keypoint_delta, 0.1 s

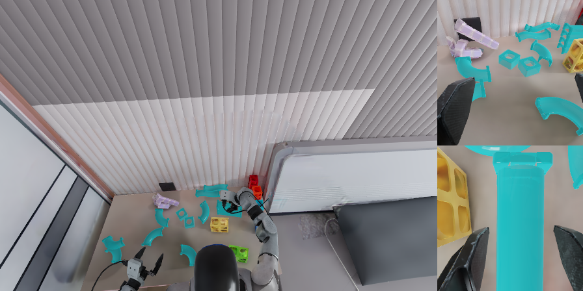R 20 969 425, -48 87 7, 15 1 99, 54. L -304 876 183, 31 24 92, 95 -6 -31, 82. Camera 1051, -2 75 66, 100 3 0

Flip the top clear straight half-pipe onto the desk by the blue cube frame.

R499503499502500502500500493 L500500500
